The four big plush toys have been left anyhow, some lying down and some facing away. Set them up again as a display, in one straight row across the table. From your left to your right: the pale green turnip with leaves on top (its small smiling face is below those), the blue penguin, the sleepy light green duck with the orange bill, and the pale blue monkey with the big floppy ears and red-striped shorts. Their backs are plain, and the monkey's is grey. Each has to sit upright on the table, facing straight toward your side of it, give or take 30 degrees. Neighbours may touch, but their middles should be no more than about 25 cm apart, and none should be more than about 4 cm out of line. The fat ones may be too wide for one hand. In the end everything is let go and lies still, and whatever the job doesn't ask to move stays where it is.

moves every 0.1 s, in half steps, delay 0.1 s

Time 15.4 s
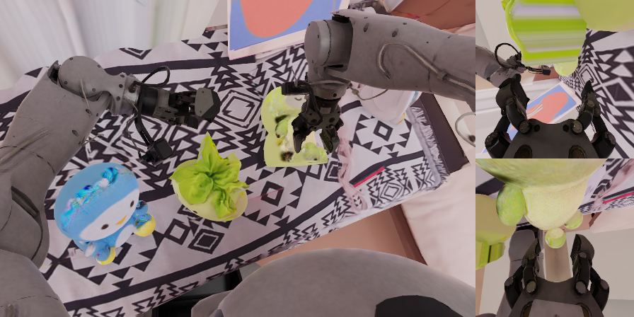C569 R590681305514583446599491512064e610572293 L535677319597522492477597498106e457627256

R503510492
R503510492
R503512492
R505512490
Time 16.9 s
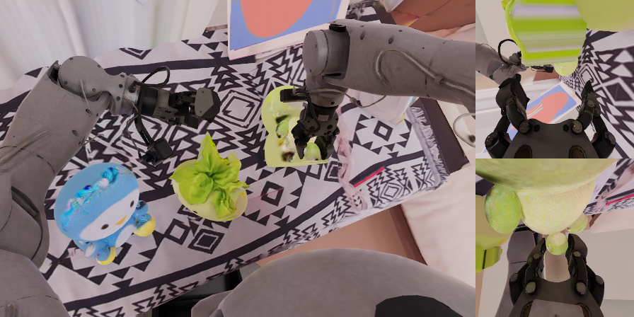C569 R590684303514583446599491512041e610573293 L535677319597522492477597498106e457627256

R500500500500500500460
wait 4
R503502486510500501490
R506504474520500502490
R507508462530500502490
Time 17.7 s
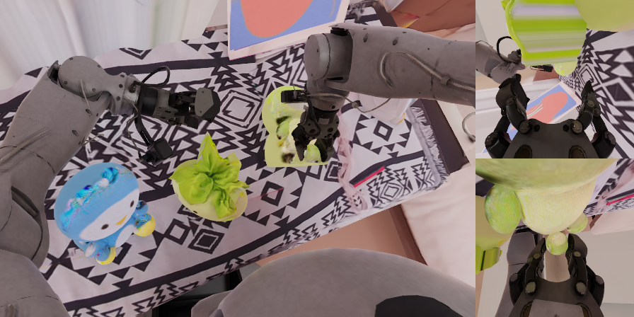C569 R591684301514585450599491511040e613570293 L535677319597522492477597498106e457627256

R507510456536500503490
R507512456540498503490
R507514456540498503490
R505514460536498505490e555494488
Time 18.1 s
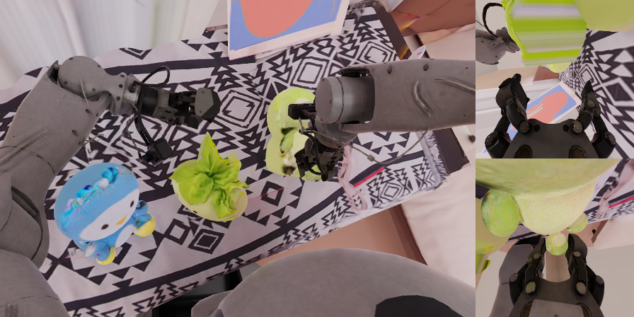C569 R592686293512596474599490508041e622561290 L535677319597522492477597498106e457627256

R505512466530500504490e543504493
R500510470520500504490
R498508474516498503490
R498510480516500503490
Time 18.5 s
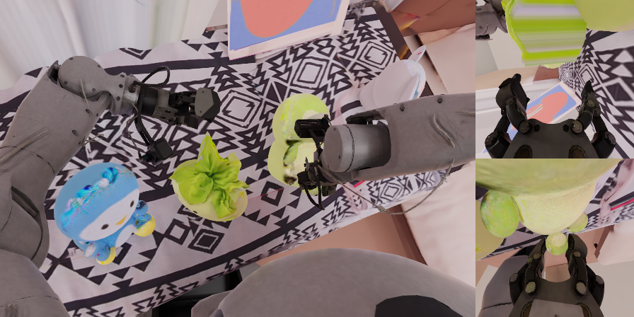C569 R593689287510599496599490506041e629560288 L535677319597522492477597498106e457627256

R497508482512500501490e488500503
R497506484510500501490e478494504
R501504492510498501490
R503504492508498501490
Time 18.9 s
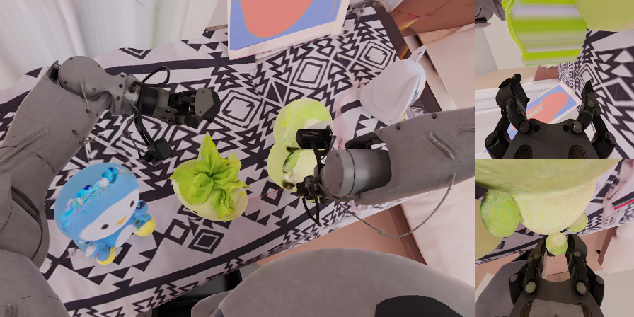C569 R593691284509599505599491504041e628561289 L535677319597522492477597498106e457627256

R501506492508500501490
R499508488508500501490
R499506490e484502505
R499504492e484496503
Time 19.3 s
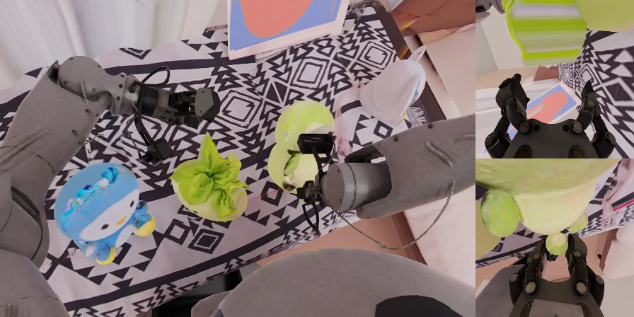C569 R593692283508599511600491504041e628563289 L535677319597522492477597498106e457627256

hold
R500498504
R500498504
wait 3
R514504503514504499490
R530508506528508498490
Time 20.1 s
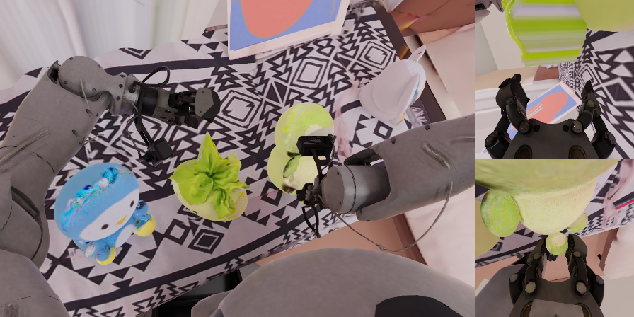C569 R593692283509599514600491504041e626563290 L535677319597522492477597498106e457627256

R534516499528510498490
R532520503526508500490
R531528510528508500490
R535532517528508498490
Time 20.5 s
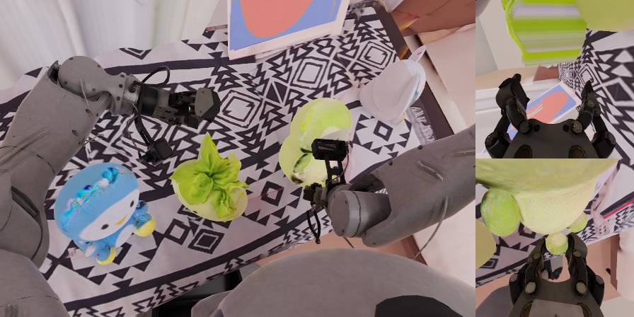C569 R599694287510593536599491495041e627570291 L535677319597522492477597498106e457627256

R534538525526508498490
R533540535528508498490
R533538543528508498490e510568501
R532536547526506498490e510562497
